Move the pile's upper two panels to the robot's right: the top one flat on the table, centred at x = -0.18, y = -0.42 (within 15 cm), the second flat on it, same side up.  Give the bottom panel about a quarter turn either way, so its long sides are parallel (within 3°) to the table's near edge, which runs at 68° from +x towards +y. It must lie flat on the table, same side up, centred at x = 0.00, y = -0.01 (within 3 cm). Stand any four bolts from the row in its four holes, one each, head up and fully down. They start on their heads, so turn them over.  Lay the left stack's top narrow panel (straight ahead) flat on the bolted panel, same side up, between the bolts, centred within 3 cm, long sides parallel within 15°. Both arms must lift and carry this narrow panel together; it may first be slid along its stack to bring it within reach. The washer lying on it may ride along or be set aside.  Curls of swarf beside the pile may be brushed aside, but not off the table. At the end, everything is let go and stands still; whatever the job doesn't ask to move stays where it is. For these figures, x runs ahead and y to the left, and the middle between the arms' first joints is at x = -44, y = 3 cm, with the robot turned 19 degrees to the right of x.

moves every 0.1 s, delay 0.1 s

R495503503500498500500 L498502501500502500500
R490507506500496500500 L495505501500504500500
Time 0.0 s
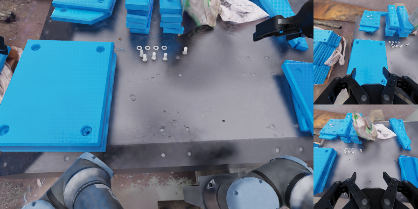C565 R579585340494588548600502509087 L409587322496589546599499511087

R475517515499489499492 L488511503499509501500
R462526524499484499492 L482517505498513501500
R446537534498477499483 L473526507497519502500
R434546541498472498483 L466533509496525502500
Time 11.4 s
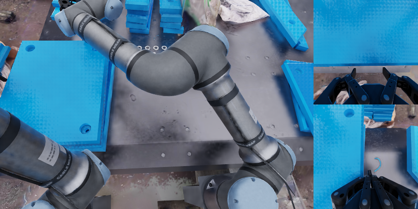C565 R424670412470595494494504600000 L356669340526596498506496400087

R514496490500500496500 L521499492
R516496490500500496500 L523499491
R516496490500500497500 L526500491
R516496489 L526501491
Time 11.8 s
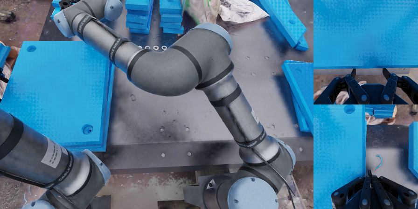C565 R427670410473596495495504600000 L360669338525597498506496400087

R517496489 L526501491
R517496489 L526501491
R518496490 L526501491
R518496490 L526500491
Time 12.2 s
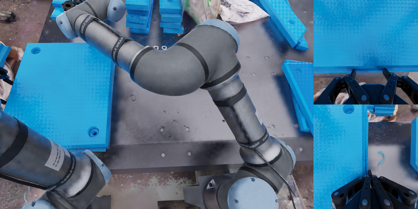C565 R431670407475597495495504600000 L365669335525597498506496400088

R519496490 L526500491
R519495490 L526500491
R518496490 L525500491
R518495490 L525501491
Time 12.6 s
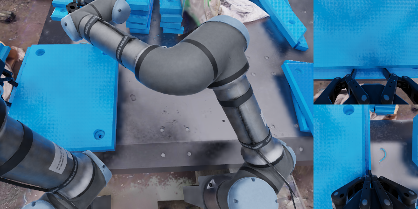C565 R435669405475597495495504600000 L371668333525597498506496400087

R518496490 L525501491
R518496490 L525501491
R518496490 L525501491
R518496490 L526500491
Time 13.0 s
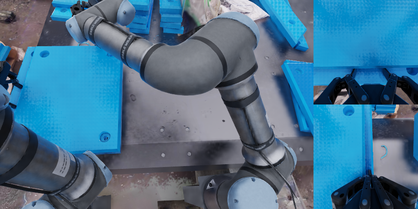C565 R440669403475597495495504600000 L376668331525597498506496400087

R518496490 L526500491
R518496490 L526500490
R518496490 L526500491
R518496490 L526501491
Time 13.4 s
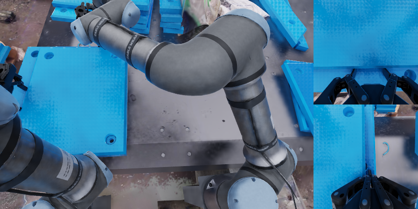C565 R444669401475597495495504600000 L381668329525597498506496400087

R518496490 L526501491
R518496490 L526501490
R518496490 L526501490
R518496490 L526501491
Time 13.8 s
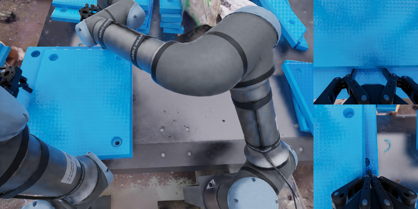C565 R449669399475597495495504600000 L387668327525597498506496400087

R518496490 L526500491
R518496490 L526500491
R518496490 L525500491
R519497492 L526500492
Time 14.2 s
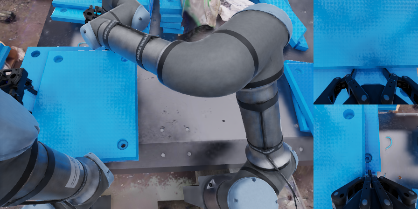C565 R453668396475597495495504600000 L392668325525597498506496400087

R520498493 L526501494
R520499494 L527501495
R519499495 L526501496
R519500496 L526501497
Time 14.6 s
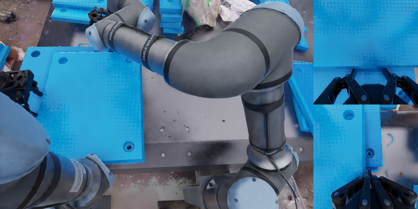C565 R458669395475597495495504600000 L398668323525597498506496400087

R520502497 L526501498
R520503498 L525501498
R520503499 L525501499
R521504499 L524501499
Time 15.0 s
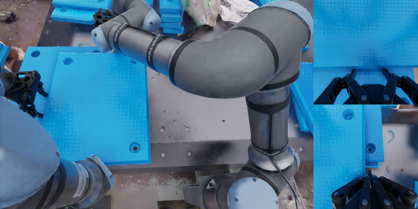C565 R462670394475597495495504600000 L403668323525597498506496400088

R521504499 L524501499
R521504499 L524501499
R520504499 L524501499
R521503499 L524501498
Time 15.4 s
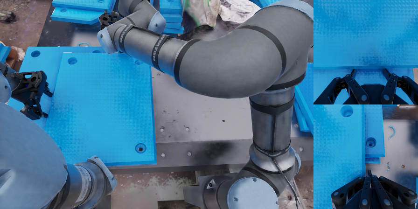C565 R467671394475597495495504600000 L408668323525597498506496400088

R521503499 L527501498
R521502499 L533501498
R521501500 L532501499
R521501499 L529500499
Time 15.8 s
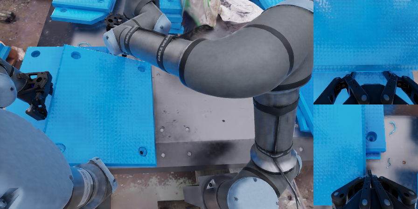C565 R472673393475597494495504600000 L413668322526597498506496400087

R522500499 L526500499
R522500499 L526500499
R522500499 L524500499
R521500499 L524500499
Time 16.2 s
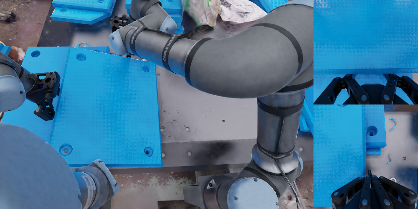C565 R477673393475597495495504600000 L419668322526597498506496400087

R522500499 L524500499
R523500499 L524500499
R522500499 L524501499
R523499499 L524500499
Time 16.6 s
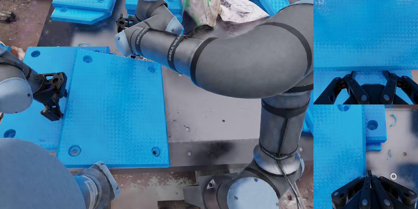C565 R483674393475597495495504600000 L424668322526597498506496400087

R522499499 L524500499
R523499499 L524500498
R522498499 L524500498
R522498499 L524500498
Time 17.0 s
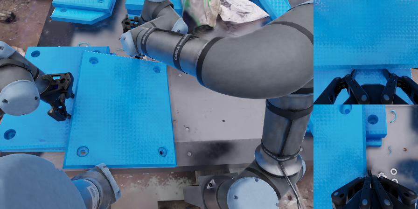C565 R488674393475597495495504600000 L430668322526597498506496400087

R523498499 L524500499
R523498499 L525500499
R523498499 L524501499
R523498499 L524501499
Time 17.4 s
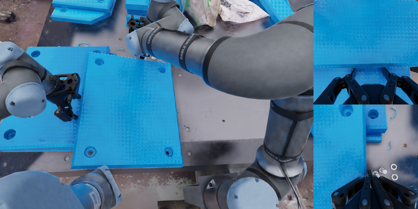C565 R493674393475597494495504600000 L435668322526597498506496400087

R523498499 L524501498
R523498499 L524501498
R522498499 L524500498
R522498499 L524500498
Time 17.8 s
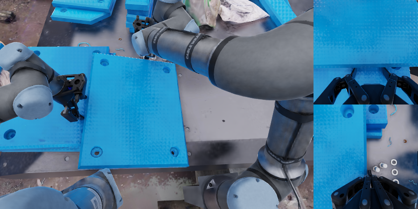C565 R499674392475597494495504600000 L441668322526597498506496400087

R522498499 L524500499
R522498499 L524500499
R523498499 L524500499
R523498499 L524501498
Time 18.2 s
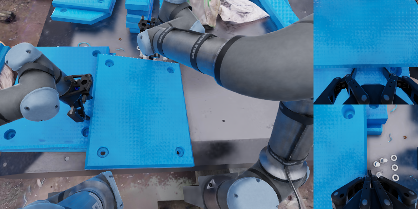C565 R503674392475597495495504600000 L445668321526597498506496400087

R523499499 L525501498
R523498499 L525501498
R522498498 L525501498
R516494501 L515496498
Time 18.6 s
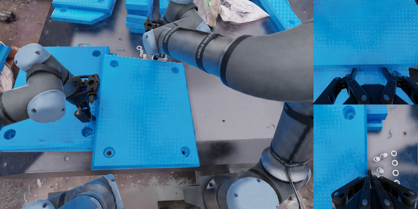C565 R509674392475597495495504600000 L451668321526597498506496400087

R510490503 L506492498
R505489504 L500488499
R501488504 L498486500
R499488504 L497485501
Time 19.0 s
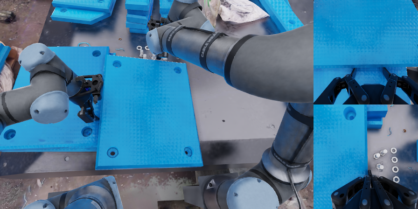C565 R512673392475597494495505600000 L454667321526597498506496400087

R498490503 L498485501
R497491502 L499486501
R497491502 L500487501
R497492501 L500488501
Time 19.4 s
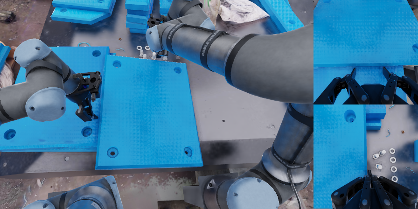C565 R512672393475597494495505600000 L453663321526596498506496400087

R496492501 L501489501
R496493501 L501490501
R496493501 L501491501
R496493501 L501492501
